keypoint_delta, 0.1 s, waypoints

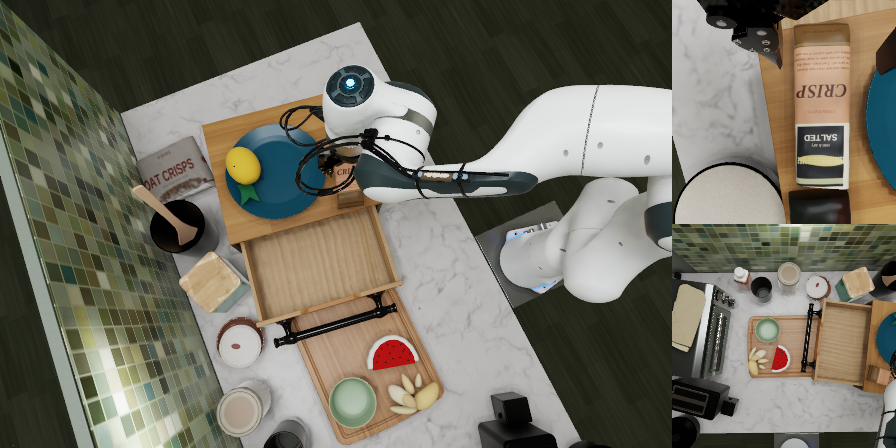R 36 918 337, 0 100 0, -100 0 -8, 82. Camera 1127, 1 97 23, 100 -1 0

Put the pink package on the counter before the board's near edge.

R501513500493500499502499501
